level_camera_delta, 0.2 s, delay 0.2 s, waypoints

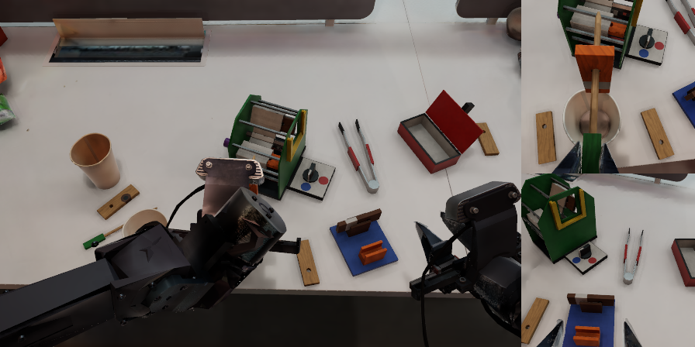R 205 510 266, -34 42 84, 93 2 37, 34. L -48 529 285, 12 71 70, 99 -1 -15, 11. Camera 711, -3 82 57, 100 4 0

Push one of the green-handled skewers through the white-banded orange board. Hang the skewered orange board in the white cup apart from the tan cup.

R528500486493512497501 L500504488500485500489
